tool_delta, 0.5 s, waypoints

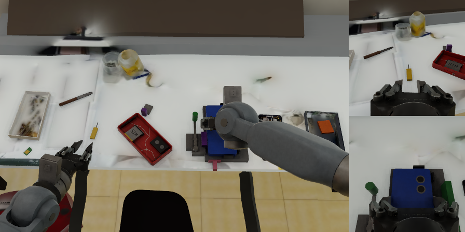R 141 937 575, 0 86 51, 100 1 -1, 84. L -261 932 505, 17 53 83, 97 6 -23, 31. Camera 965, 0 84 54, 100 0 0

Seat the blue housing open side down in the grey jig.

R497500501500500500517 L500500500500500500499
